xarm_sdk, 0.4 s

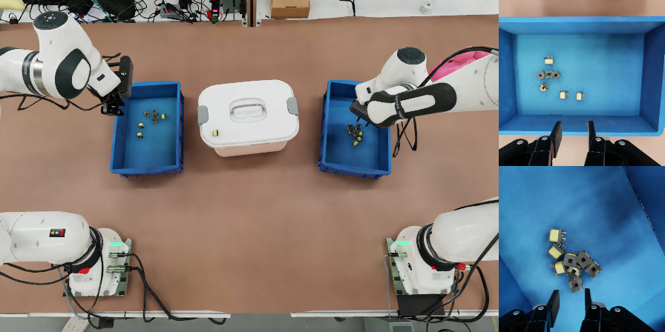R 448 -396 63, 1 -1 -100, 59 81 0, 32. L 418 439 212, -1 0 -100, -100 -6 1, 34. Camera -87 23 1040, 35 0 -94, 0 -100 -1
right.set_servo_cartesian([448.3, -396.1, 63.4, -180.0, 0.6, 143.7])
right.set_gripper_position(308)
left.set_servo_cartesian([417.9, 439.3, 212.0, 179.5, -0.1, -86.7])
left.set_gripper_position(319)

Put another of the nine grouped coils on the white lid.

right.set_servo_cartesian([449.4, -394.3, 47.4, -180.2, 0.2, 143.8])
right.set_gripper_position(305)
left.set_servo_cartesian([417.8, 439.1, 212.2, 179.5, -0.1, -86.7])
left.set_gripper_position(318)
